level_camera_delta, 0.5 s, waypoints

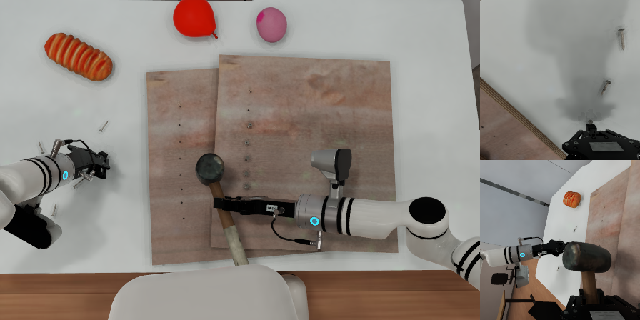R -3 777 99, -89 44 14, 46 87 20, 24. L -242 859 197, 23 90 36, -87 3 48, 1. Camera 881, 3 98 22, 100 -3 0

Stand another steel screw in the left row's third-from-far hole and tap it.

R501500501500500500476 L531449502472414437499
